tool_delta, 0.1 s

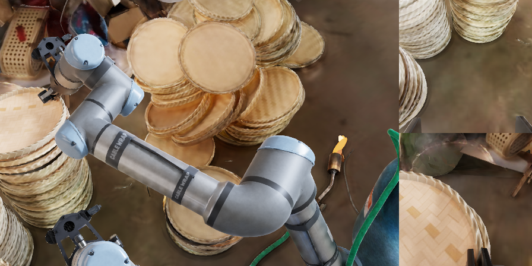R -376 978 863, -45 83 34, 67 6 74, 10. L -239 978 407, -32 86 39, 78 0 63, 88. Camera 1408, 0 80 60, 100 0 0

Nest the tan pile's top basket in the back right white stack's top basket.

R499501500500500500490
